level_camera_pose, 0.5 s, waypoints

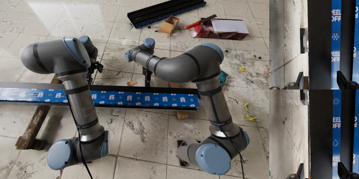R 92 688 318, -3 2 -100, 1 -100 -2, 60. L -338 680 329, -3 2 -100, 1 -100 -3, 60. Camera 774, 0 91 41, 100 0 0
R523672329497502400501400498060 L416670332497502400501400497060

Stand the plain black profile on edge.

R523672324497502400501400498060 L415670327497503400501400497060
